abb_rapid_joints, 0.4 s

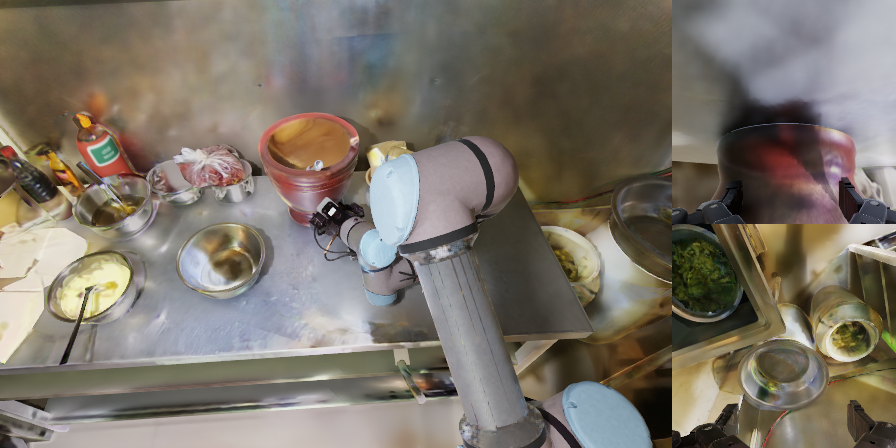R joints 45 -127 110 -95 -70 -42, 375 -286 487, 50 -1 -87, -2 100 -3, 87. L joints 132 -37 115 -230 -85 -2, 420 816 64, 60 65 -46, -73 68 0, 79. Camera -225 551 866, 59 22 -78, 33 -94 -2
T_ROB_R: MoveAbsJ [45.1,-127.1,110.4,-95.4,-70.1,-41.6], vmax, fine, tool0;
T_ROB_R: g_MoveTo 87.2;
T_ROB_L: MoveAbsJ [131.9,-37.1,114.6,-229.6,-85.2,-1.8], vmax, fine, tool0;
T_ROB_L: g_MoveTo 79.0;

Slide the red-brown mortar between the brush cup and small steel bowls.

T_ROB_R: g_MoveTo 87.3;
T_ROB_L: MoveAbsJ [133.1,-36.2,110.3,-226.8,-88.0,0.0], vmax, fine, tool0;
T_ROB_L: g_MoveTo 78.6;
